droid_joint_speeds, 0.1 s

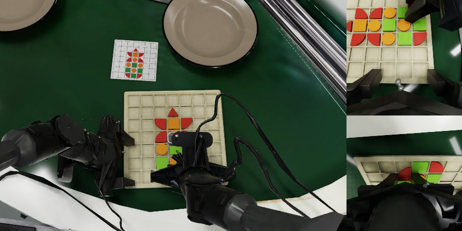R joints 62 100 -43 -43 29 90, 215 -53 24, 43 6 -90, -15 99 -1, 24. L joints -30 94 -34 -61 27 -76, 208 77 21, 11 -50 -86, -98 -17 -3, 76. Camera -7 -1 865, 37 0 -93, 12 -99 5

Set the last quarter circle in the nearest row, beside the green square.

[0.10, -0.10, 0.11, 0.05, 0.04, -0.10, 0.86, 0.00, 0.00, 0.01, 0.00, 0.00, 0.00, 0.10]
